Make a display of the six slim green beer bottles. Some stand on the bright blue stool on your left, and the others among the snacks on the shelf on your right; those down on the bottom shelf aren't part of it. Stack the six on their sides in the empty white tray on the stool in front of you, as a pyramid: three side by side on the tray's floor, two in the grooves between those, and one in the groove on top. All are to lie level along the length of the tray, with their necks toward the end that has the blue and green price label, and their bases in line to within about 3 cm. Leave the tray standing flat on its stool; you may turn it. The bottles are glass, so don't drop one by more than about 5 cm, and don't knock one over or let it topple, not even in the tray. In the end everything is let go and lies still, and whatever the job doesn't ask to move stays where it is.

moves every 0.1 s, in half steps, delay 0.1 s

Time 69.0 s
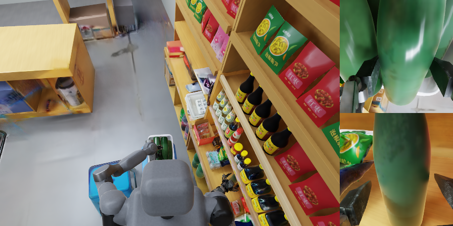C555 R631868358575529559562500421087e586791242 L477878418511591540402516490060e410782325

hold
R500500500500500500460 L500502500500500500514
R500500500500500500460 L500502500500500500509
R500500500500500500463 L500502498500500500507
R498500500500500500481 L498504496
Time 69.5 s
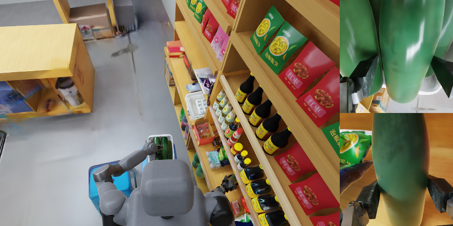C555 R631868358575529559561500421061e586791242 L478878419511591540402516490068e409782325

R498500500500500500482 L497504494
R498500500500500500481 L497504494
R498486500498498496490 L495492493
R498470500497496492490 L495480491
R494468499494490481490 L499464490
R494468505491484471490 L501454490
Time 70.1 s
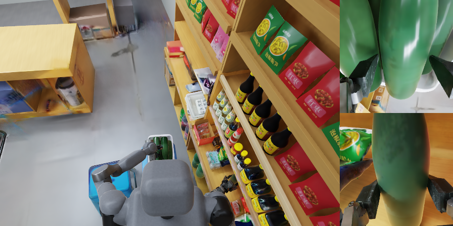C555 R630866357575527560564492423061e587790241 L476874417510591540402516489068e407781325

R487478508490482467490 L499450492
R486482502490482467490 L495450493
R478484504488480467490 L485458490
R475480507490480467490 L474466485
R467482508490480469490 L466478482
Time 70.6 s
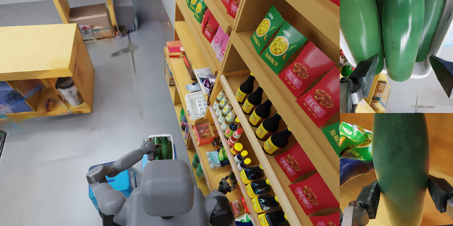C555 R623863357569514571570465438061e588790241 L473864414510591540402516490068e401778322

R463484508490480469490 L465484480e460478484
R455480513490478469490 L465490478e462478484
R453480513490478469490 L464488482
R447478516493478471490e498498496 L466490482500498502500
R444480517493478471490e495498494 L467492480
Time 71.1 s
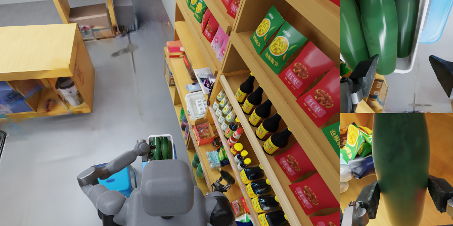C555 R610860360556505583568440458061e590789242 L463861410509591540402515489068e392774318

R440482517491478473490 L469494479
R436480519491476473490 L463494480
R462480516496486482490 L480496486
R460478521498486484490 L484496486
R447476526496480478490 L480494484
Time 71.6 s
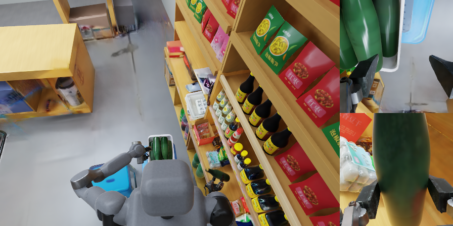C555 R597860362543504590559424475061e591788241 L456859406509591540402515489068e386770313

R453476526498482484490e506498499 L476498487
R455474527498484486490e504498502 L481496488498498502500e483484496
R447474530496484480490 L480494486e483482494
R451474528498484484490 L479492490
R449472532498484486490 L481494490
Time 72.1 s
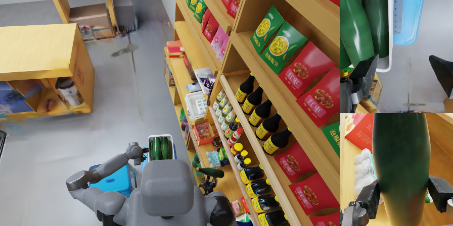C555 R582859367528505596550414490061e593788242 L450858403507592540402513487068e382767311

R442472537496480480490 L481494488
R444468535498482484490 L481496488
R446468536498482486490 L480496486
R440472541496480482490 L482494484
R444468541498482484490 L480494486498498502500
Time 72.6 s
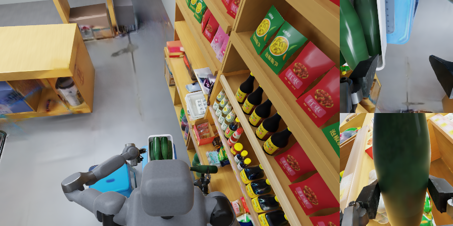C555 R568858373513511598535407506061e597787246 L445857400507591540402513488068e379764308

R444466543500482486490 L484494488
R439468543498480482490 L483492488
R444468541498482484490 L481494488
R443466545498482486490 L483494488
R437470547496478482490 L484494486
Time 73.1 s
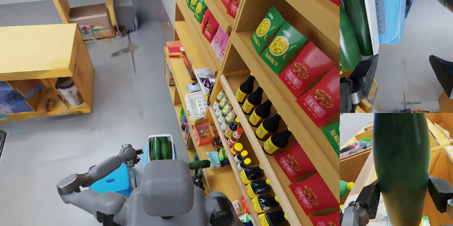C555 R555857380500519598519404518061e602787253 L440855398506592539402512487068e375761304

R443466545498480486490 L483496488
R443462547500482486490e509504529 L484494488
R439468549498480482490e506506532 L482494486500498502500
R449468544499484488490 L484494488
R447464548498482486490 L486494487e489482495
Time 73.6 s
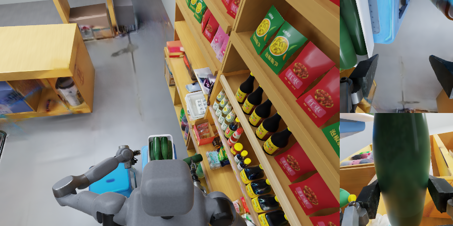C555 R541856388487528595501404528061e605787261 L435853395505592540402511486068e373758301

R439470551496478480490 L481492488e487478491
R447464546500482486490e495510529 L483492492
R447462548500482486490e489512527 L487492491
R443474549494480483490 L485492490
R453468546499484488490 L485494490498498500500
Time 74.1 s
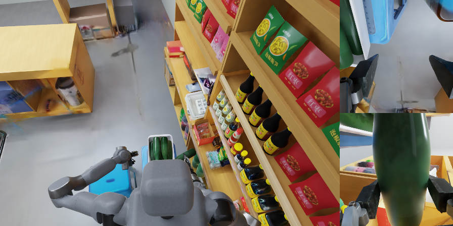C555 R529858395477542588479410537061e606789271 L431852393505592540402511486068e370754299

R447460550500482486490e491510543 L487496489
R439476549496478478490e486512554 L484494488
R452470542499484490490 L485494490
R453462548501484488490 L487494489
R445480547494478479490 L484494488500500502500
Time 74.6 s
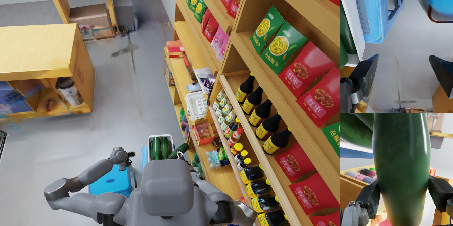C555 R519858403471552580460417539061e604790284 L427850391504592539402511485068e368751296

R433476552493472477490 L478494486
R434470558495472476490 L480494486
R440476555493474477490 L480494486
R439480551493474477490e461502583 L480492486498498502500
R443478549495474476490 L480492486
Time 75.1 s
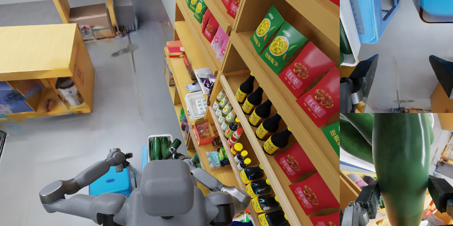C555 R505860410468569565432435535061e599790303 L422848387502592539402509484068e366747292

R447480544493474477490 L483492488
R448482540493474475490 L481494488
R450482540493474475490 L484496488
R452482536491474477490 L483494488
R455482533491476477490 L485494490
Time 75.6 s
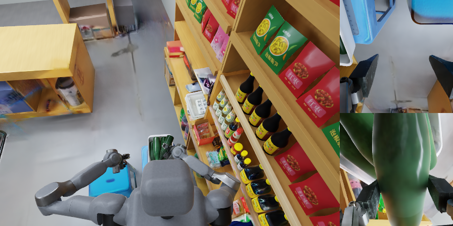C555 R495862415473583549412458523061e588788322 L417847385502592539402509484068e364744289

R471480527498486486490 L489496493
R470480524497484488490 L491498493498500502500
R476488515494480483490 L491496493
R474482519496484486490 L491496495
R474478519497484488490 L491496495
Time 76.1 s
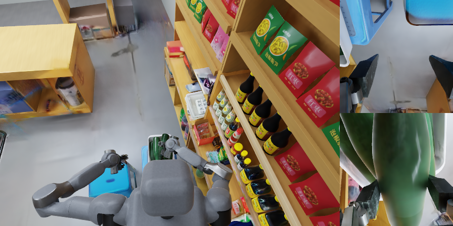C555 R490862418480590539404474510061e578784334 L414846383501592538402508483068e363741287

R480484514494482485490 L491496493
R480484516494484485490 L491496493
R478478515494480483490 L489496493
R479478512494476479490e457448561 L489496493500498500500
R481478514496484484490e472446556 L491496495
